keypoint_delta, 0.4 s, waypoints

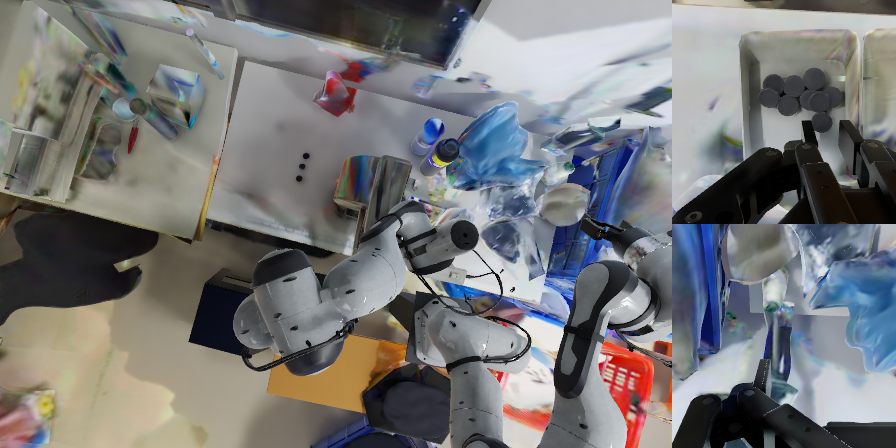R 642 952 82, 8 87 48, -98 -1 18, 88. L 288 1234 32, -2 100 -4, -98 -1 18, 22. Camera 1326, 0 100 8, 100 0 0

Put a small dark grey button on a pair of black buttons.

R500500500 L501519500505500499497500501
